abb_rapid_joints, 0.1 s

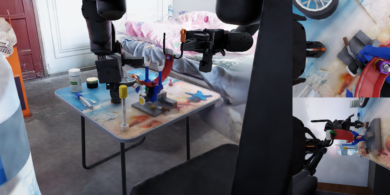R joints -43 -60 106 -90 123 53 -40, 295 -109 237, 1 100 2, -100 1 0, 5. L joints -61 11 -108 -39 -4 -15 -56, 471 91 18, -11 -7 -99, -67 74 2, 12. Camera -349 657 461, 69 -61 -40, -66 -75 0
T_ROB_R: MoveAbsJ [-43.3,-60.3,106.0,-90.1,123.3,53.3,-40.1], vmax, fine, tool0;
T_ROB_R: g_MoveTo 4.6;
T_ROB_L: MoveAbsJ [-60.5,11.0,-108.4,-39.2,-3.7,-15.1,-56.4], vmax, fine, tool0;
T_ROB_L: g_MoveTo 12.0;

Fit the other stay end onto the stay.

T_ROB_R: g_MoveTo 0.0;
T_ROB_L: MoveAbsJ [-60.5,10.8,-108.4,-38.7,-3.7,-15.4,-56.4], vmax, fine, tool0;
T_ROB_L: g_MoveTo 0.0;
